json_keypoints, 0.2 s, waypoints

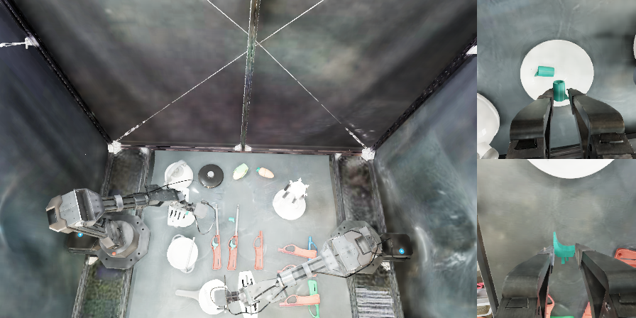R -187 -26 63, 0 0 -100, 99 14 0, 21. L 112 244 57, 0 -2 -100, -98 20 0, 15. Camera -206 45 1264, 42 -2 -91, 2 -100 3
{"right": {"points": [-186.8, -26.7, 182.6, -207.1, -29.2, 62.6, -166.6, -23.6, 62.6]}, "left": {"points": [111.5, 246.3, 177.1, 94.6, 247.2, 57.0, 128.5, 240.4, 57.2]}}

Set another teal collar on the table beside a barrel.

{"right": {"points": [-127.3, -38.9, 189.6, -141.4, -33.8, 69.6, -113.4, -45.8, 69.6]}, "left": {"points": [107.4, 215.5, 186.5, 99.1, 205.8, 66.8, 119.0, 203.3, 67.3]}}
